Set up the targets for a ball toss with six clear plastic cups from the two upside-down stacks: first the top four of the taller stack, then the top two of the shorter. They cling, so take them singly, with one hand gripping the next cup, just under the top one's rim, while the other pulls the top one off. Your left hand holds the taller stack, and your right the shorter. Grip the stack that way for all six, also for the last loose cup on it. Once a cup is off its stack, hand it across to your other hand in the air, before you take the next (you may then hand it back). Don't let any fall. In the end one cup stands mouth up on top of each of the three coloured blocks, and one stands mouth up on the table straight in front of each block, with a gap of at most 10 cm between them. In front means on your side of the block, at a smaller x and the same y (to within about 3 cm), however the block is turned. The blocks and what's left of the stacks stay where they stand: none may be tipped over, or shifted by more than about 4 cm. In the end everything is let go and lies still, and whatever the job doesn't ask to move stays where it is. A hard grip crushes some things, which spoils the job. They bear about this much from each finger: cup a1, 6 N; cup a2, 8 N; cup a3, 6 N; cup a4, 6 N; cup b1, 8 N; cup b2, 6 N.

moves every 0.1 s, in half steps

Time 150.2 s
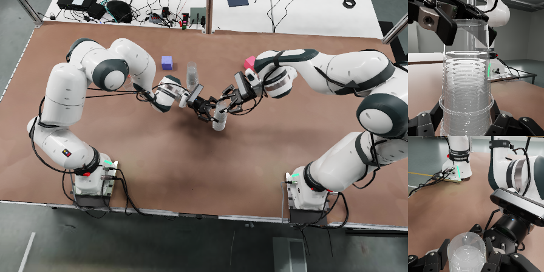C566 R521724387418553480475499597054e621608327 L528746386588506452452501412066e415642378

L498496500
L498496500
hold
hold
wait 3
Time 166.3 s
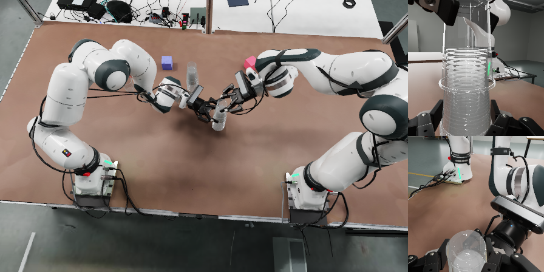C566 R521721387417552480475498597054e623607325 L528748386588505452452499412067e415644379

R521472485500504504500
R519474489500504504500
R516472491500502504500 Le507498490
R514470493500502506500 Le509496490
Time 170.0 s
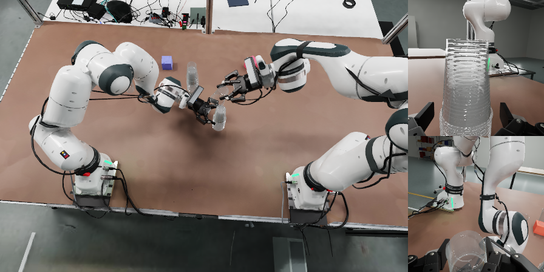C566 R518696390407535486480488597054e633606316 L527751386587508452452499413089e418644376

R422510578499500520500 L471462517500498494500
R424514574499500518500 L461462522
R426518574499500516500 L441448529e469456490
R427518570501500516500 L427436530500496496500e457444486
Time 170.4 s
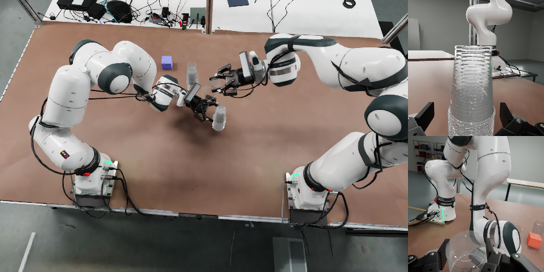C566 R509694398404524486483488598054e625607325 L523748391588506453453499412089e417643376

R443516555501500512500 L435440519
R460518538478504503500 L432430511500494500500
R475520523456508494500 L432418505500490500500
R483516515439512489500 L432410503500486500500
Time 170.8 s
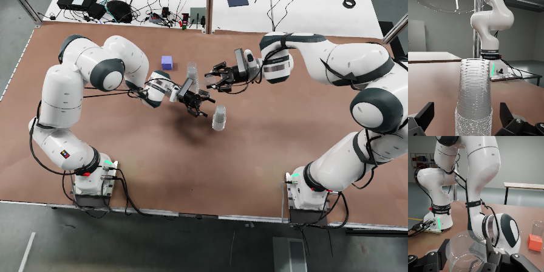C566 R505695402403520487486499599054e620609330 L515742395590506457457499410089e412636374

R487512513425514488500 L430400504500480500500
R487512511417516486500 L430394504500474500500
R488516509411518484500 L432392501502472500500
R488518509433512487500 L444416497502478502500
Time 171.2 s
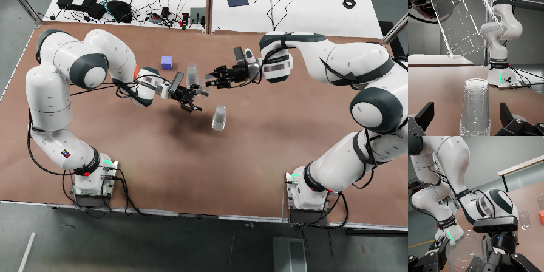C566 R504694403403520487495539592054e620609330 L508729397595505468468499405089e404625367

R488518509431512487500 L444416495502478502500
R488518509425514488500 L442414499502476502500
R488518509415516486500 L438408503502472502500
R488518509435512487500 L448422501502478502500
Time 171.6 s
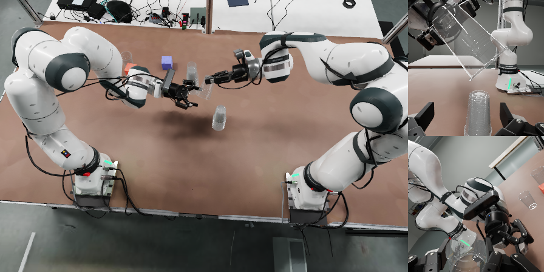C566 R504694403403520487504570572054e620609330 L502720398598506480480499402089e395616358

R488518509433512487500 L444416499502478502500
R488520509425514486500 L442412499500476502500
R488520509415516486500 L438404503500474502500
R488518509433512487500 L448418499500480500500
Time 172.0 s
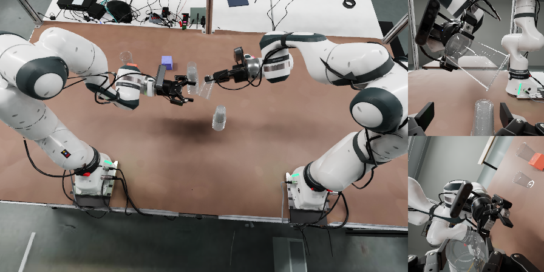C566 R504694403403520487513590541054e620609330 L495710399599507491491500400089e386609347

R488520509431512487500 L446412497500478500500
R488520509425512488500 L442410501500476500500
R488520509415516486500 L438404503500474502500
R488520509435512487500 L450418497500480500500
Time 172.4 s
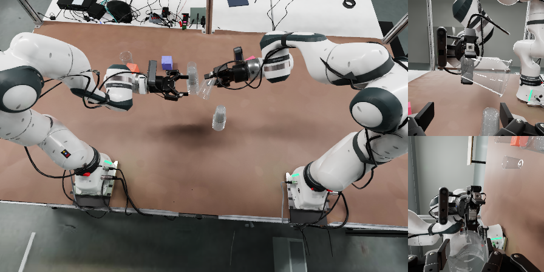C566 R505694403403520487519598504054e620609330 L488700402600507504504499400089e376606335

R488522509417514486500 L450412493500480500500
R486520509395520483500 L449410491500478500500
R486520509415516486500 L461430490500484500500
R486522509407518485500 L475446485502490500500
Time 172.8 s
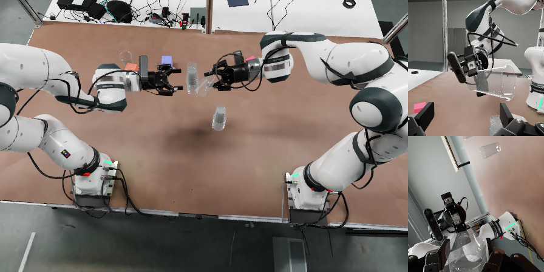C566 R505694403403519486523589460054e620609330 L482691403599507514514498401089e366605323

R486522509391520481500 L485464483
R486522509371524478500 L493480486
R486522509363526479500 L499484490
R486520509369526479500 L502484492
